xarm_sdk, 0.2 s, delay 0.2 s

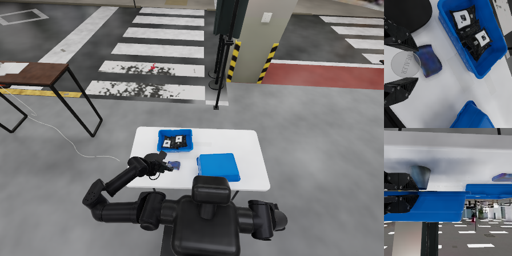R 292 -117 103, 98 15 -15, 14 2 99, 8. L 383 260 137, 45 -24 -86, -47 -88 0, 56. Camera -122 71 1285, 62 2 -79, 8 -100 3
right.set_servo_cartesian([291.6, -116.7, 103.0, 98.4, 0.1, 99.0])
right.set_gripper_position(64)
left.set_servo_cartesian([383.1, 260.4, 137.0, -180.0, -30.4, -28.3])
left.set_gripper_position(444)

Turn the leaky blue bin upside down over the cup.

right.set_servo_cartesian([290.3, -115.2, 65.4, 98.3, 0.0, 99.0])
right.set_gripper_position(0)
left.set_servo_cartesian([383.1, 260.4, 136.9, -179.9, -30.4, -28.3])
left.set_gripper_position(124)
